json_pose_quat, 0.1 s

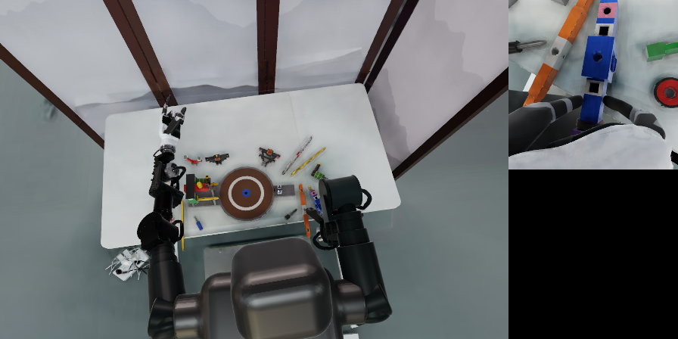R 300 -261 22, 33 48 -82, 49 -82 -29, 20, tips -29 132 183, -35 169 191, -34 130 137, -57 133 135, -75 133 133. L 678 258 292, 57 -42 71, 79 52 -32, 92, tips 55 103 187, 57 208 184, 48 129 136, 70 130 131, 89 132 128. Camera 40 19 1244, 36 -2 -93, -8 -100 -2
{"right": {"position": [0.300, -0.261, 0.022], "rotation": [0.207, -0.929, -0.213, -0.223], "gripper": 0.020, "thumb": [-0.029, 0.132, 0.183], "index": [-0.035, 0.169, 0.191], "middle": [-0.034, 0.130, 0.137], "ring": [-0.057, 0.133, 0.135], "little": [-0.075, 0.133, 0.133]}, "left": {"position": [0.678, 0.258, 0.292], "rotation": [0.784, 0.030, 0.380, -0.489], "gripper": 0.092, "thumb": [0.055, 0.103, 0.187], "index": [0.057, 0.208, 0.184], "middle": [0.048, 0.129, 0.136], "ring": [0.070, 0.130, 0.131], "little": [0.089, 0.132, 0.128]}}

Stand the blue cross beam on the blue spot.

{"right": {"position": [0.301, -0.261, 0.031], "rotation": [0.207, -0.928, -0.214, -0.225], "gripper": 0.000, "thumb": [-0.030, 0.131, 0.183], "index": [-0.035, 0.170, 0.191]}}
